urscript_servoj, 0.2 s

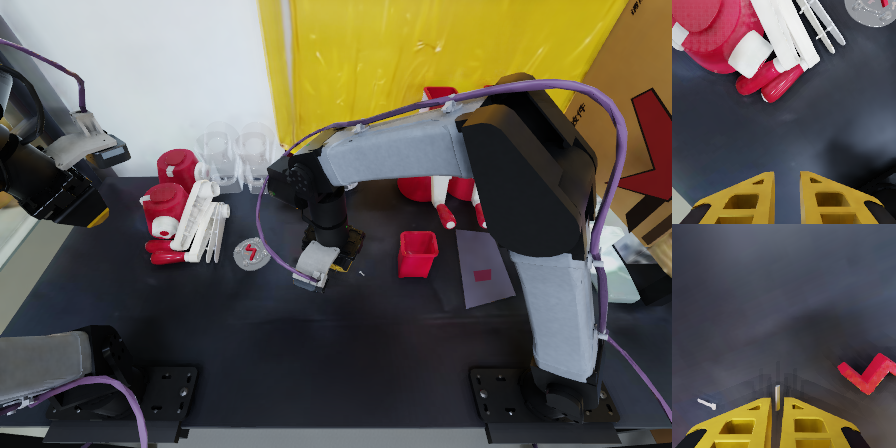R joints 55 123 91 -65 0 -101, 216 -5 23, -7 -11 -99, 41 90 -13, 2. L joints 20 69 68 -81 12 54, 201 347 188, 20 -15 -97, -58 -82 1, 8. Camera -88 1 526, 63 -1 -78, 0 -100 1
servoj([0.9553, 2.1461, 1.5826, -1.1317, 0.0020, -1.7580]) # right
rq_move(249) # right
servoj([0.3515, 1.1980, 1.1799, -1.4153, 0.2116, 0.9508]) # left
rq_move(232) # left

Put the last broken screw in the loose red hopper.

servoj([0.9101, 2.0184, 1.5793, -1.1563, -0.0032, -1.5675]) # right
rq_move(255) # right
rq_move(234) # left
